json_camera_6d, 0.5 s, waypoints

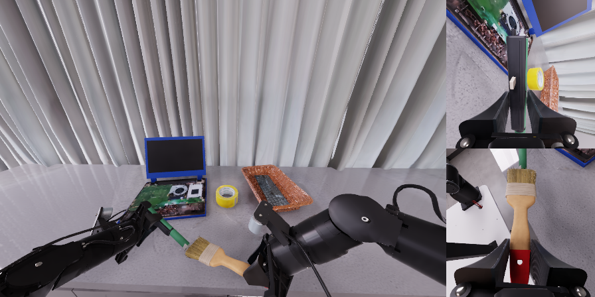R 59 255 264, -64 69 34, 46 -2 89, 27. L -207 224 386, 34 15 93, 43 -90 -1, 23. Camera 472, 0 -93 -37
{"right": {"position": [0.059, 0.255, 0.264], "rotation": [-0.620, -0.723, 0.306, 0.458, -0.017, 0.889], "gripper": 0.027}, "left": {"position": [-0.207, 0.224, 0.386], "rotation": [-0.836, -0.403, 0.372, 0.430, -0.903, -0.014], "gripper": 0.023}}

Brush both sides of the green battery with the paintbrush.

{"right": {"position": [-0.002, 0.201, 0.302], "rotation": [-0.640, -0.735, 0.225, 0.393, -0.061, 0.918], "gripper": 0.000}, "left": {"position": [-0.207, 0.224, 0.386], "rotation": [-0.836, -0.404, 0.371, 0.429, -0.903, -0.016], "gripper": 0.000}}
